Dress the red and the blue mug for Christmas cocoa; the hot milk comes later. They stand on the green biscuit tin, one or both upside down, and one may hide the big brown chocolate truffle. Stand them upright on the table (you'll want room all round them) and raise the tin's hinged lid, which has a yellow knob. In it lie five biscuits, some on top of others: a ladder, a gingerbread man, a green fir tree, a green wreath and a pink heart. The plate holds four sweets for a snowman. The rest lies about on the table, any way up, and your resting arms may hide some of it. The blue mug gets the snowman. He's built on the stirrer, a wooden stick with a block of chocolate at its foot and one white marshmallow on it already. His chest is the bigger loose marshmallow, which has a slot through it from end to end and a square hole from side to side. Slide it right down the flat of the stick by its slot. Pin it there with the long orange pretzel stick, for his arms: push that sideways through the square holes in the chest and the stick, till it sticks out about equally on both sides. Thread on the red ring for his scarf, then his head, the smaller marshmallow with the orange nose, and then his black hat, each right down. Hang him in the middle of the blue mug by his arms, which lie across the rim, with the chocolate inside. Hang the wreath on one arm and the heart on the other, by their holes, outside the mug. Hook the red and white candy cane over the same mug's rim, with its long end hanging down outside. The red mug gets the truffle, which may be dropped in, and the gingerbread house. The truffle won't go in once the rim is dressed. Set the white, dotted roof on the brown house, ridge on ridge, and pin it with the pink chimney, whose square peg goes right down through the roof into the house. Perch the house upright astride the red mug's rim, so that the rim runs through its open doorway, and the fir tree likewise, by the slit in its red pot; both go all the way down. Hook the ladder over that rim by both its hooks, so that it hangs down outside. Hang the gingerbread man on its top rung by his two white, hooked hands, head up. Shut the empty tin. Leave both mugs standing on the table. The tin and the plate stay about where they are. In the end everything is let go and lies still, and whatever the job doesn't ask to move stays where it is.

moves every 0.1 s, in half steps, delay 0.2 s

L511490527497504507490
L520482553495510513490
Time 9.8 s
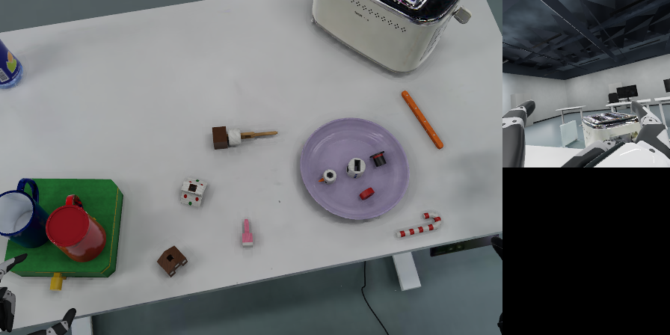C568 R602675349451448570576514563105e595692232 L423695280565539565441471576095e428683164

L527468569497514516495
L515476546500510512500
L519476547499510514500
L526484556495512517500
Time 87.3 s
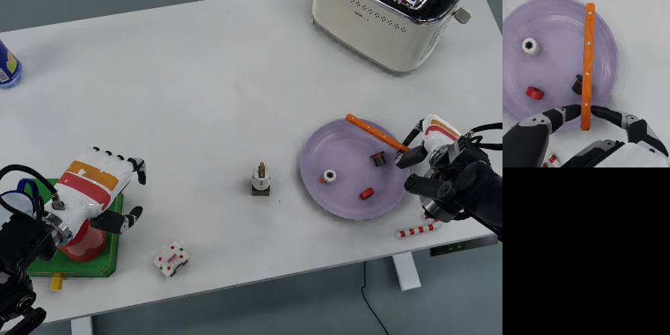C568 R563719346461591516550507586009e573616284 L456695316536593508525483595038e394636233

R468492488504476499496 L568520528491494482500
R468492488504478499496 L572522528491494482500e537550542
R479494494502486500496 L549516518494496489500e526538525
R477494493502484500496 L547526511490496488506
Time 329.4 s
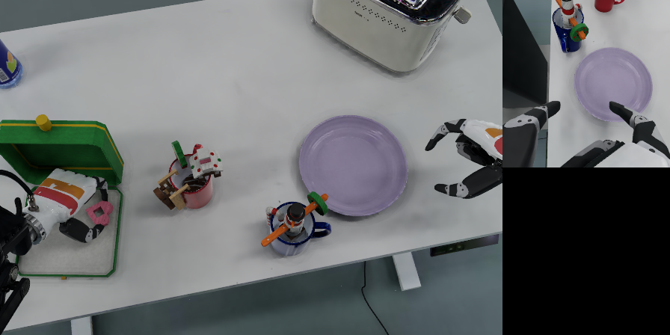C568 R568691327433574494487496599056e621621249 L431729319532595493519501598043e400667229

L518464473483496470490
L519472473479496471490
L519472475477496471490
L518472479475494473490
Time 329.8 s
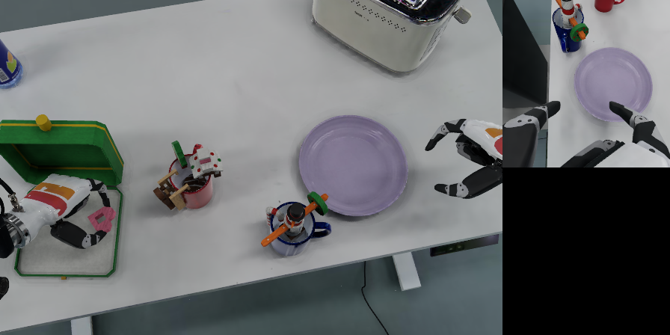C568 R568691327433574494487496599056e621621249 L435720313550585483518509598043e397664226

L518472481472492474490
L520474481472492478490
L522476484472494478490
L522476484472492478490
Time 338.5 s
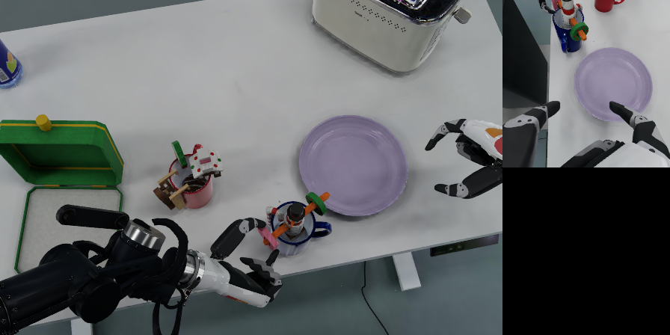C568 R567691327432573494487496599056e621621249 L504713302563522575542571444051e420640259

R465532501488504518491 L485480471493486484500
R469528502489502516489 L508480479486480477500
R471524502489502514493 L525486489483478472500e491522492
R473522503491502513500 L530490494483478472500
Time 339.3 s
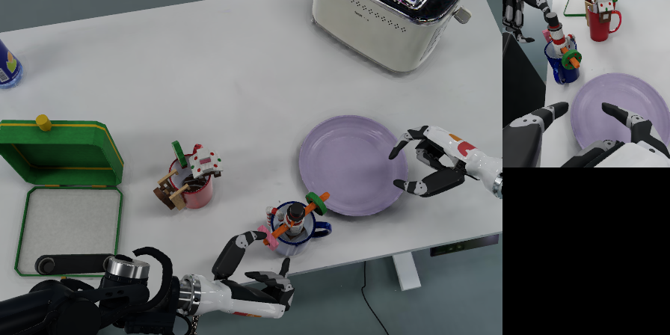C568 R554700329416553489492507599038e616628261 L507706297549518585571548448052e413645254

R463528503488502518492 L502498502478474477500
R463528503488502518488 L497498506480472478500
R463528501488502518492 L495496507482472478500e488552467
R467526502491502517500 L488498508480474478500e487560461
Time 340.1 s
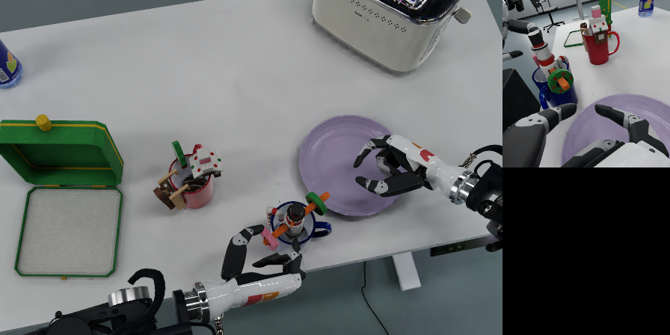C568 R541710331405529487492520598018e608641270 L507701301522529593596510474052e409663244

R474514495494502509500e496530497 L485534505484484489500
R479510494497502507500e501526494 L488528510489488492500
R489508496 L495512507495492495500
R489506494 L499510506e511536474
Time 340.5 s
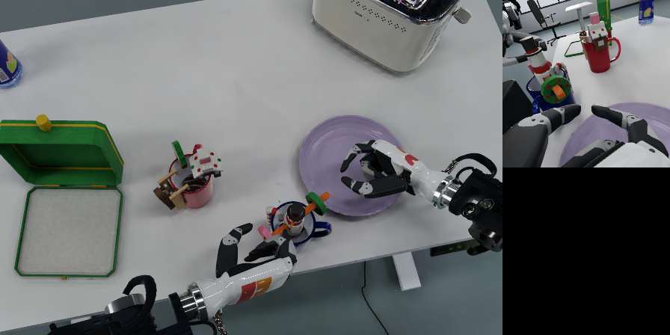C568 R535712331403521487492523597011e606646271 L503704304512537592599499488052e409671238

R489502494 L501510506e514542470
R487504491 L503526496
R487504493498500502500 L502516502
R487502491 L499508506
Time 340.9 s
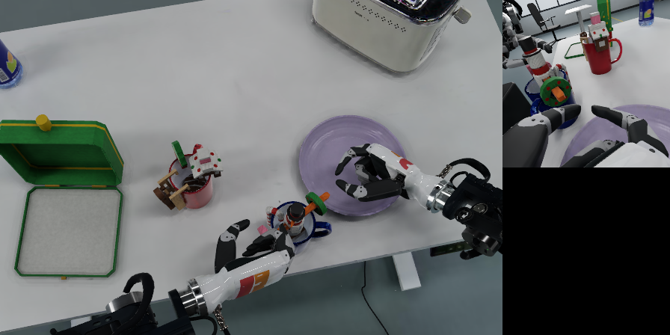C568 R533713330403520487492524597011e606648271 L502705305510537592599497490052e411676234

R487502491e503512493 L499506506e516530479
R491502494e505512493 L501506506e519536473
R496502497 L505518493
R500502498 L505508497
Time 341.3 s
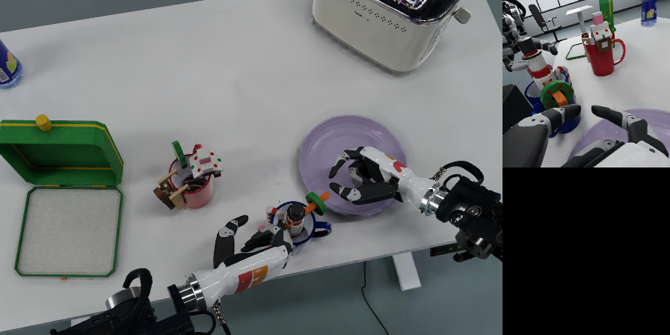C568 R531713329403519487492525597011e606649271 L502706307510537592599497490052e412679233

hold
hold
hold
R498502498 L502502500
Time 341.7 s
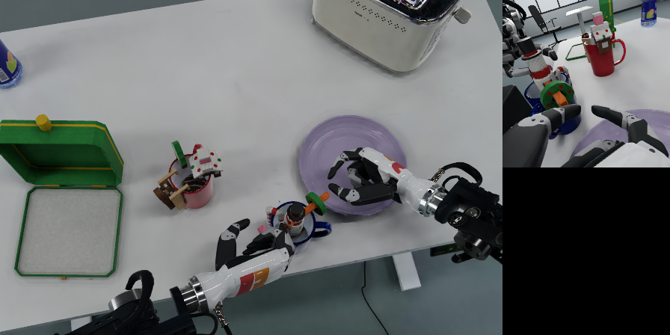C568 R530714328403519487492525597011e607649270 L502708307510538592599497490052e414682231

R497502495 L504504503
R495500495 L504504503
R495500495 L504504503e517522485
R495500495 L504502501e518524481
R495500495 L505510493
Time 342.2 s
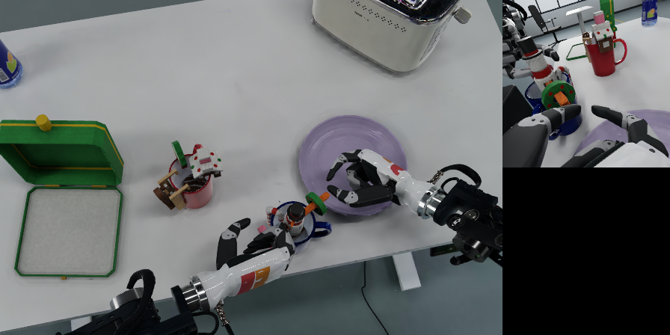C568 R530714328403519487492525597011e607649270 L502708308510537592599497490052e415682231

R495502495 L503504496
R497502495
R495500495 Le513514486
R495500495 Le515518485
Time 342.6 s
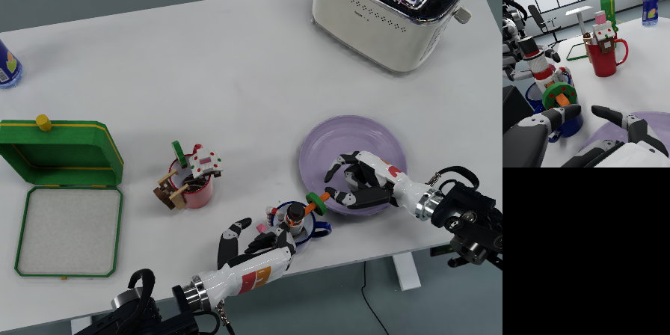C568 R529714327403519487492525597011e607650270 L503709307510538592599497490052e417685229

R496500497e503508494 L505506493
Re503508494
hold
hold
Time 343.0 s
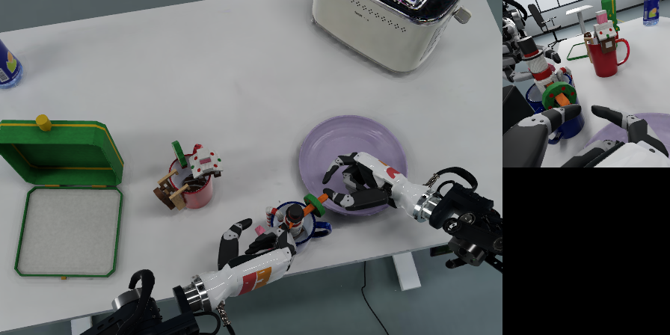C568 R528714326403519487492525597011e607650270 L503709307510538592599497490052e418687227

hold
hold
hold
hold
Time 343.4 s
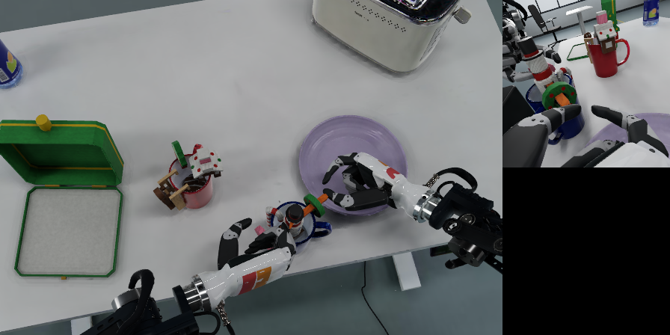C568 R528714326403519487492525597011e607650269 L503709307510538592599497490052e418687227

hold
L500500502
L501500504
R498500498 L501500506
L501498506
L501498506e511510494
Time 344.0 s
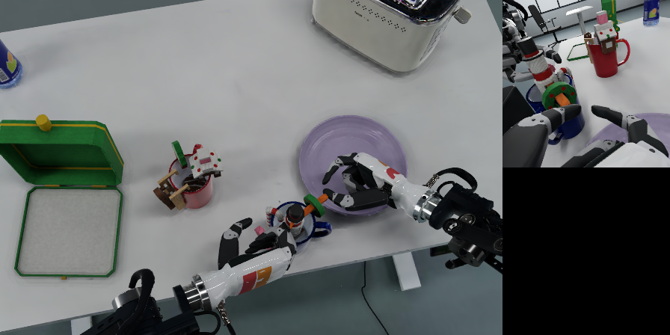C568 R528714326403519487492525597011e607650269 L503709307510538592599497490052e419687227

R498500500 L501500506e513510494
L504506499
L500504500
hold
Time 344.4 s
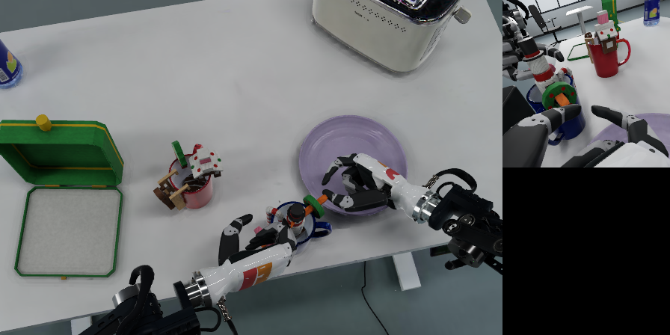C568 R528714326403519487492525597011e607650269 L504708309510538592599497490052e420688227

hold
R512498511 L496498491
R524498521 L491492482
R547486530 L491476474
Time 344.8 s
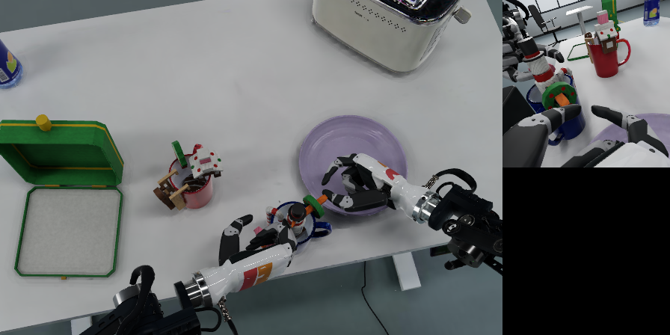C568 R528714326403519487492525596011e607650269 L504708308510538592599497490052e420688226

R561476530 L494464470
R554478527 L497466475e499508475
R554474517502502500513 L487468481504502503500e496506477
R559466510502500502513 L482466476505506507500
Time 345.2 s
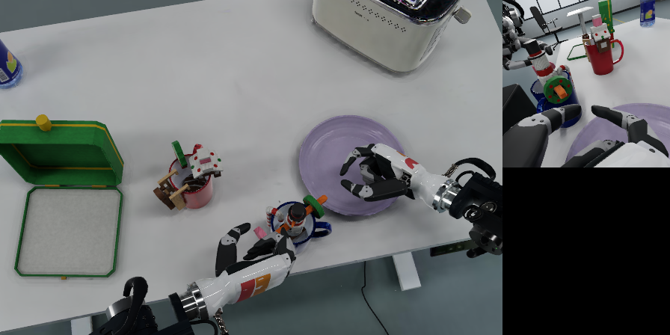C568 R537712330403518487492526596011e609648268 L502703304510538592599497490052e417688224

R569462511502502500507 L476458479508506510500
R559468510500502498527 L467468493517508520500
R551472508500500498527 L460478504521510529500e468474506
R547476507502500500516e516494483 L457484512524512531500e466468508
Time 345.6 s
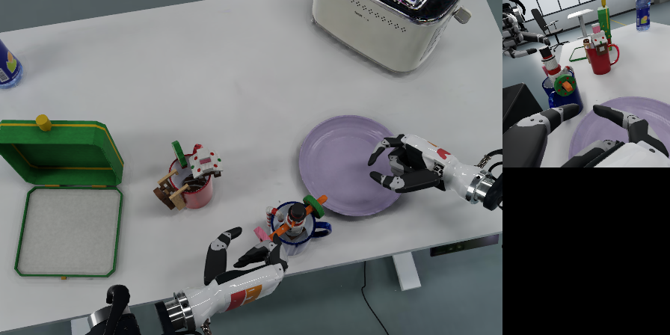C568 R548705332402517487491526596021e612644265 L499696300512534593599503486052e414687221

R546476507502502500505e514496482 L461484511527512530500
R542480506 L459486512527512530500
R538482505 L462486509525512527500
R534482505 L461486511525512527500e459448510
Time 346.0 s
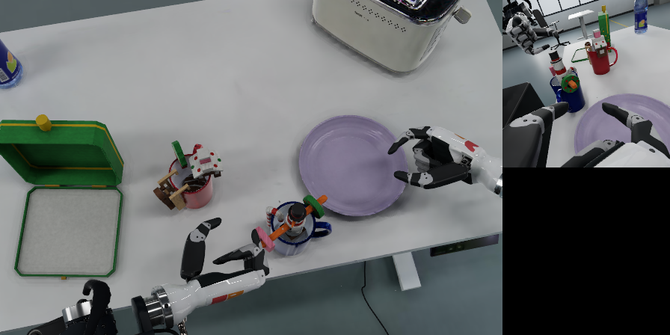C568 R556701332402517487491525596038e615642262 L491693301514520597594527481052e408681222

R531482506 L463486511525512527500e459442512
R527484505 L460482515529510530500
R526484505 L463484513527510530500
R522486504 L468488508525512529505e470446506
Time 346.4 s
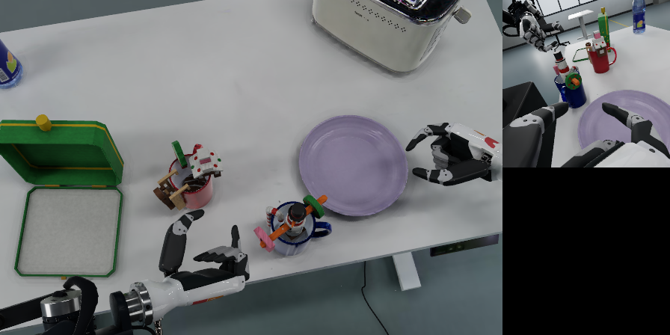C568 R563698333402518487492526596038e616641261 L484691303520506598585548480052e401672224

R519488506 L468488508525512529505e470440508
R513490505 L462480515529512530505
R512490502e506506491 L467484512527512530500
R510492502e506508491 L469490510523512529506
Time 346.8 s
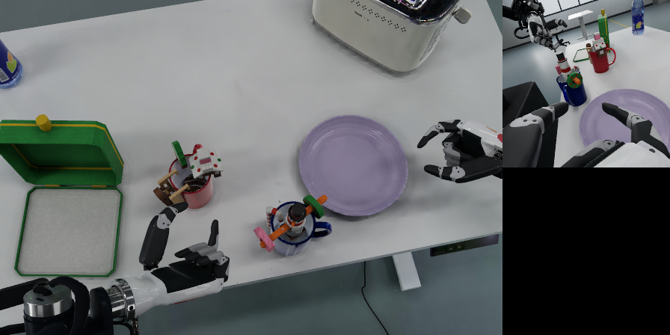C568 R566696333402518487492526596038e617640260 L478689305529493595571568483053e396663225

R510498502 L470490508523514529506e482442507
R506500501 L469488510523514529505e482436507
L464474519527512530500
L469480514525514529505
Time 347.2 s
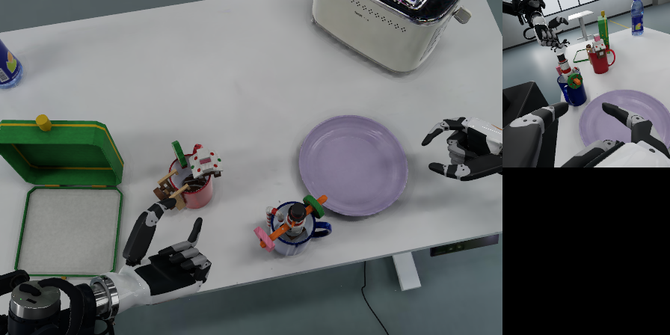C568 R567695333402517487492525596038e617641259 L472689306541485590554583489056e393655225

L471488511523514529505
L469488510523514529505
L470488508521514529500e494452501
L469486510521514529505e495450503
